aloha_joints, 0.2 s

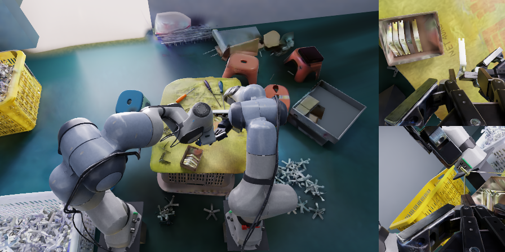R joints 4 48 -10 -102 44 62 56, 360 -152 118, -75 66 2, 48 58 -66, 2. L joints -46 2 -5 -135 6 148 64, 353 -116 176, 16 -10 -98, 85 -49 19, 36. Camera -190 -26 1188, 52 -1 -85, -2 -100 0
[-0.809, 0.035, -0.081, -2.359, 0.105, 2.578, 1.125, 0.41, 0.075, 0.838, -0.172, -1.789, 0.768, 1.080, 0.971, 0.02]

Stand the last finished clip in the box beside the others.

[-0.808, 0.044, -0.079, -2.353, 0.103, 2.579, 1.130, 0.41, 0.077, 0.838, -0.172, -1.786, 0.755, 1.081, 0.970, 0.00]
